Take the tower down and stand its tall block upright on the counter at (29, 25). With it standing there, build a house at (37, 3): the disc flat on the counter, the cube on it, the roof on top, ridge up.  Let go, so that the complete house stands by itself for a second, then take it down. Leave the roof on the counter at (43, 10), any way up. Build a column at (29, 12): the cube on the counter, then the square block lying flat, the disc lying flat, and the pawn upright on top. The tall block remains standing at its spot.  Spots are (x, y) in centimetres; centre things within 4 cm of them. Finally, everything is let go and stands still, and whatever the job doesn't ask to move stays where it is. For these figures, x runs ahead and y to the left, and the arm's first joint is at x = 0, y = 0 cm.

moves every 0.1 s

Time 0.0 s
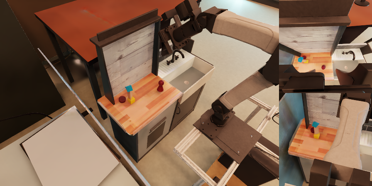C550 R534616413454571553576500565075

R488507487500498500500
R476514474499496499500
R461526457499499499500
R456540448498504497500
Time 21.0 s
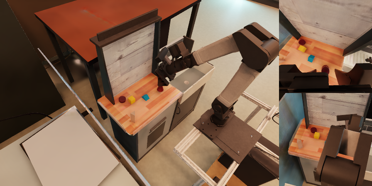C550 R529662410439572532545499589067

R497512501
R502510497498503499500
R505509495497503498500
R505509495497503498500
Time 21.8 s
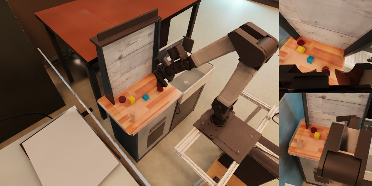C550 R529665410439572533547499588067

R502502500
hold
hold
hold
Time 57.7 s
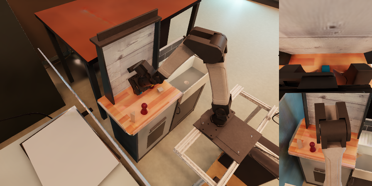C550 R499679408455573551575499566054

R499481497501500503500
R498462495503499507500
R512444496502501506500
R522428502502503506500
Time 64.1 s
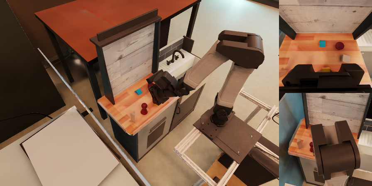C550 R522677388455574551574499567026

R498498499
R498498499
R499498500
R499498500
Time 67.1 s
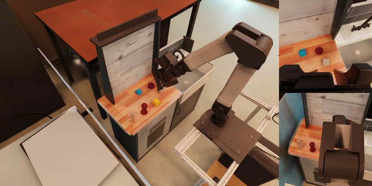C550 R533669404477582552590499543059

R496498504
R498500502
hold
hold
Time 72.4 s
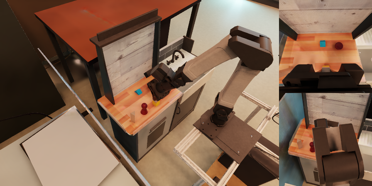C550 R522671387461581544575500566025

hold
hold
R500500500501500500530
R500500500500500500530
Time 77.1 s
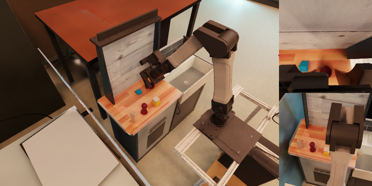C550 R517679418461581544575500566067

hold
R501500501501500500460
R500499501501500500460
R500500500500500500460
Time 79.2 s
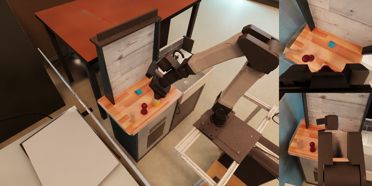C550 R523666388447582521536499593037

R492505496500496503490
R495503495500496502490
R497501494499496501490
R497500495499497501490
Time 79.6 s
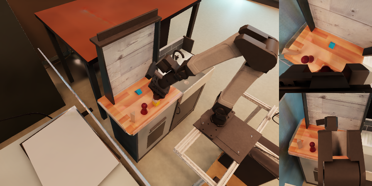C550 R523667388446581522535498594037

R496499494499497501490
R496499495499497501490
R497499495499497501490
R497499497
R498500498
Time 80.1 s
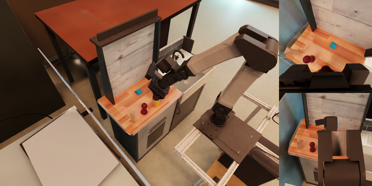C550 R522667387445581520533500594037

hold
hold
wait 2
R500500501500500500526
R500499500500500500526
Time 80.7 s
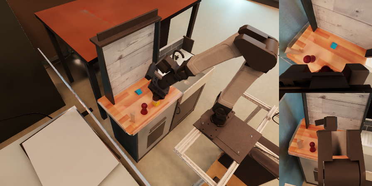C550 R522667387444581519532500595037

R500499500500500500525
R499499501501500500505
R494477507504501506500
R489456513507502511500
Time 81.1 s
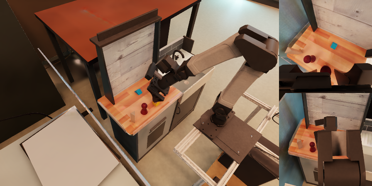C550 R522666387444580519532500595063

R493448502506500509500
R495448489503498505500
R486460472501496501500
R474469461500495499500
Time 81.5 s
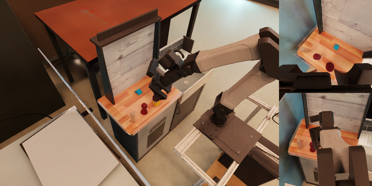C550 R521656379443581515525500597063

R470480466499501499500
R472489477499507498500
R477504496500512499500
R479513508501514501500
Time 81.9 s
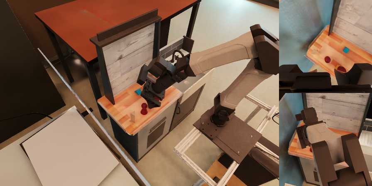C550 R513656369445583513523501597063

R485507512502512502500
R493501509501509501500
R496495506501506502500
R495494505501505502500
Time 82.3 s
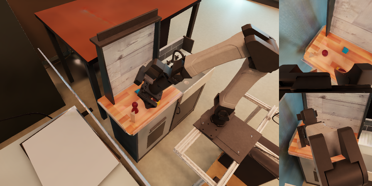C550 R511659371446582516529500596063

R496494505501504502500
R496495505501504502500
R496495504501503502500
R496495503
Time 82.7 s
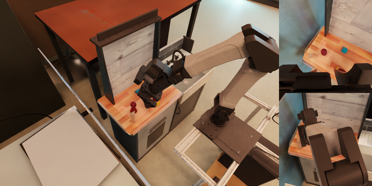C550 R511658371446582518531500595063

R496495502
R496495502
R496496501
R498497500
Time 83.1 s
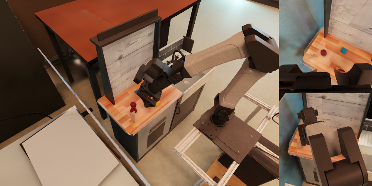C550 R511658372445582519532500595063

hold
hold
R474485500500505504500
R449471500500510508500
R446477500498522504500
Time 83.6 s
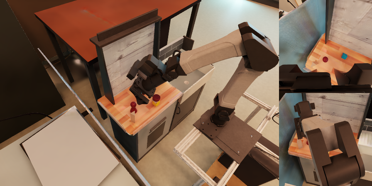C550 R499650372441578522537501593063

R462495500495531497500
R479517504492539491500
R483527509492544491500
R493536515494542493500
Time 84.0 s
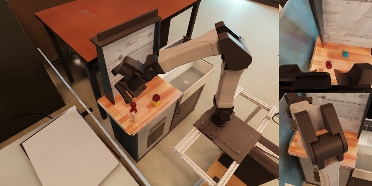C550 R490653372459584535567502575063

R503543518496538495500
R512545515497527495500
R514544512498518495500
R512531509499510497500
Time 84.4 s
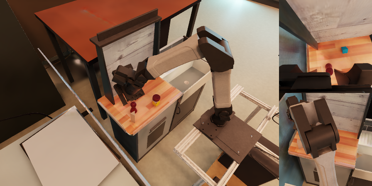C550 R488663375469585542583503556063

R515523505499506496500
R518520502499503494500
R518519502499502494500
R518519502499502494500
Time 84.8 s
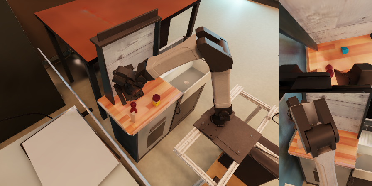C550 R488664376469585542584504553063

R518519502499502493500
R515515501499501494500
R510510501499501496500
R506505500
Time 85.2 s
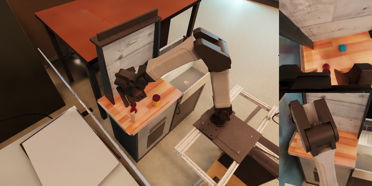C550 R492668376474587542585500552063

R503502500
hold
hold
hold
R500500499500500500460
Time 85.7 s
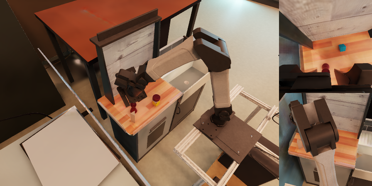C550 R492668376474587542585500552055

R500500499500500500460
R500500500500500500460
R500500500500499500472
R500500500500499500474
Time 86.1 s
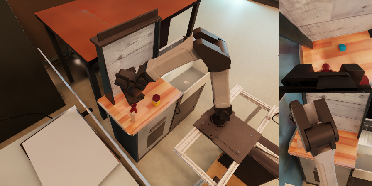C550 R492668376474587542586500552027

R500500500500499500474
R500500500500499500474
R490480502501499505490
R480460503502499510490
R494445507501500508490
R505430511502501508490
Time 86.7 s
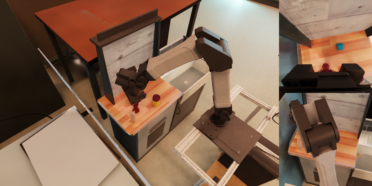C550 R496665377479588542586497551027

R522427518502501509490
R535433522502501509490
R549453523501500506490
R559472520500499501490
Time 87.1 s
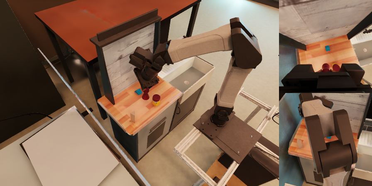C550 R510649385477587544589500546027

R548488514500496499490
R537494508500494500490
R519503501499492501490
R507509498499492502490
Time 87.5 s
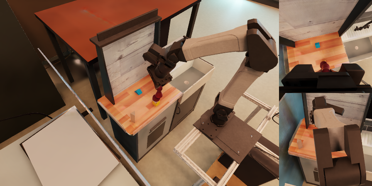C550 R524651388481588543588496548027

R494506498500493504490
R490503500501495506490
R489498501501497506490
R495498499500498503490
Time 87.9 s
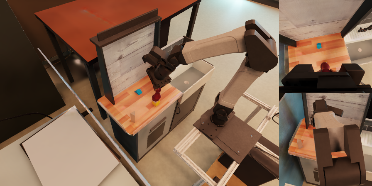C550 R523653388477587543586498551027

R497498498
R497498498
R497497498
R497498498
R497498498
R498498499
R498498499
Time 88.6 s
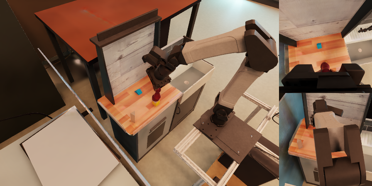C550 R522653388476587543586498551027

R498498499
R499498499
R499498499
R499498499
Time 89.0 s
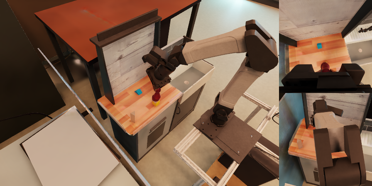C550 R522653388475587543586499552027

R499498499
R499498500
R500498500
R500498501
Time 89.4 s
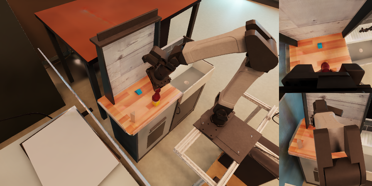C550 R522653388475587542585500552027

R500498501
R500498501
R500498501
R500498501
R500498501
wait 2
R500499502501500500540
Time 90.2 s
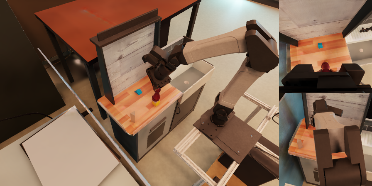C550 R522653388474587542585500552027

R500499502501500500540
R500499502501500500537
R500500501501500500515
R497485498502500502500
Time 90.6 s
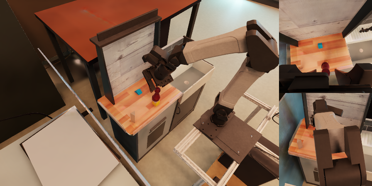C550 R522653388475587542585500552067

R494470495502499504500
R496459489502498505500
R494451486503498507500
R503457480501500504500
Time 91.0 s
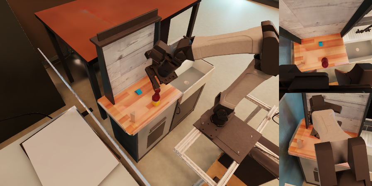C550 R526643383474587542584499555067

R512466477500503501500
R506479486500504502500
R496486496501503504500
R491491501501503504500
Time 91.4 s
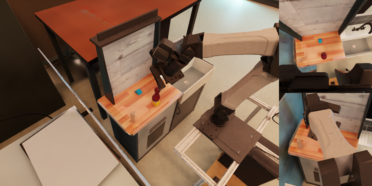C550 R530638378476588542585498553067

R491492501500502503500
R491492501500501503500
R491492501500501503500
R493495500
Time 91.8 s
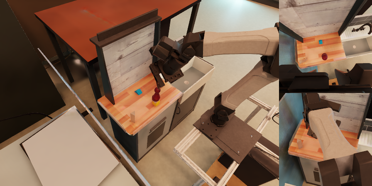C550 R529636378475587542585499552067

R496499499
R498501499
R499502500
R499502500
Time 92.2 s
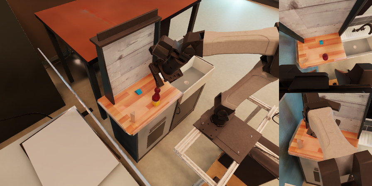C550 R528635378474587542585500552067

hold
hold
hold
hold
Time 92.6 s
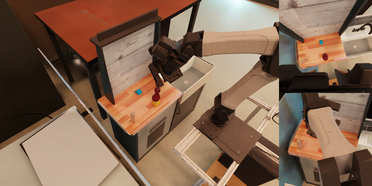C550 R528636378474587542585500552067

hold
hold
hold
hold
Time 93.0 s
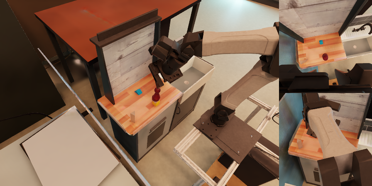C550 R528636378474587542585500552067

hold
hold
hold
hold
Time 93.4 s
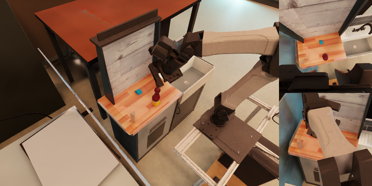C550 R528636378474587542585500552067

hold
hold
hold
hold
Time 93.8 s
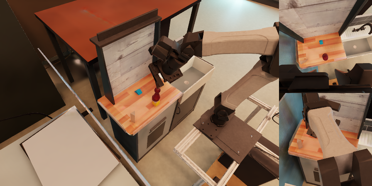C550 R528636378474587542585500552067

done
